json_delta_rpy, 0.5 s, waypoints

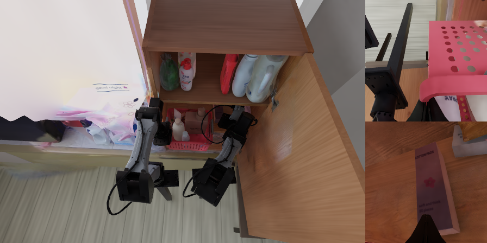R 277 -211 109, 85 13 -50, -9 -92 -39, 0. L 139 67 145, -3 -31 -95, 99 -10 0, 4. Camera -196 11 972, 46 -1 -89, -5 -100 -1

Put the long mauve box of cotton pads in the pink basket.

{"right": {"position": {"x": -3.0, "y": -4.3, "z": -9.5}, "rotation": {"roll": -0.7, "pitch": 1.6, "yaw": -1.0}}, "left": {"position": {"x": 0.2, "y": -0.1, "z": 0.0}, "grip": 0.00}}
